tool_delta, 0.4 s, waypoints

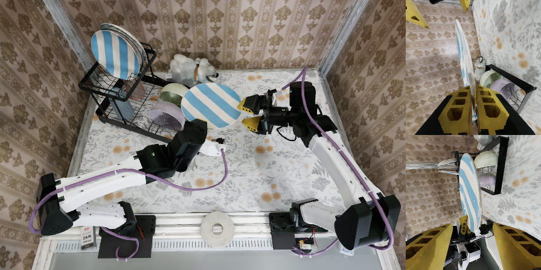R 110 650 444, -89 34 31, 30 94 -18, 65. L -22 661 416, 33 37 87, -17 93 -33, 5. Camera 948, -3 87 50, 100 3 0

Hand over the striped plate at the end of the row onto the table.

R510508537499505505490 L501496501502500498495
